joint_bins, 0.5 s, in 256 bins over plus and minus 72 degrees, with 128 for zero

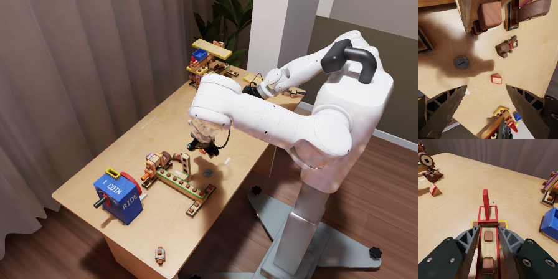R joints -36 -20 -1 -98 70 11 0, 470 -223 52, 60 42 -69, 57 -82 0, 31. L joints -29 -62 65 -106 123 -9 14, 423 100 101, 22 -31 -92, 93 -23 30, 75. Camera -79 816 1036, 39 -58 -71, -83 -56 0

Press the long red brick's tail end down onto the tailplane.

127 127 127 129 128 127 128 0 128 128 128 128 128 128 128 239
